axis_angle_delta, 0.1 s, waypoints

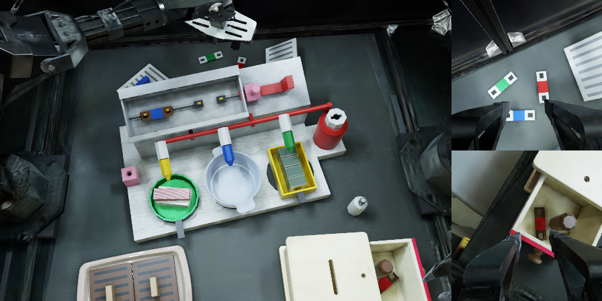R -244 -320 140, -20 54 -82, 85 51 14, 28. L 320 2 109, 36 -14 -92, -41 -91 -2, 40. Camera -283 18 805, 42 0 -91, -5 -100 -2

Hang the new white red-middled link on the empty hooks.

right position: 0.0 0.7 0.5; rotation: 0.82 0.07 -0.57 1.7; gripper: 2.8
left position: 0.7 0.3 -2.7; rotation: 0.11 0.45 0.89 3.0; gripper: 4.0
